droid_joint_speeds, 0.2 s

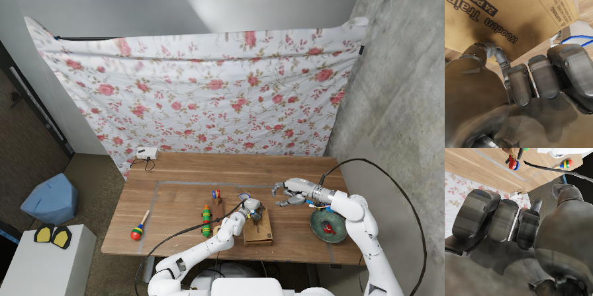R joints -62 -62 38 -134 27 -11 57, 386 -161 470, -9 58 -81, -97 -23 -6, 24, tips -56 -145 233, -53 -176 233, -29 -144 135, -8 -146 131, 11 -151 124. L joints 30 20 62 -105 42 39 -21, 506 -164 93, -1 -36 -93, 100 -4 0, 0, tips -59 162 217, -61 167 218, -32 151 125, -12 153 123, 9 160 116. Camera -103 62 1332, 67 0 -75, 0 -100 0

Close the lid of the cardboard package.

[0.00, 0.00, 0.00, 0.00, 0.00, 0.00, 0.00, 0.74, 0.000, 0.000, 0.000, 0.000, 0.000, 0.000, 0.000, 0.000, 0.000, 0.000, 0.000, 0.000, 0.000, 0.000, 0.000, 0.02, -0.02, 0.01, 0.10, -0.01, -0.06, 0.09, 1.00, 0.000, 0.000, 0.000, 0.000, 0.000, 0.000, 0.000, 0.000, 0.000, 0.000, 0.000, 0.000, 0.000, 0.000, 0.000]
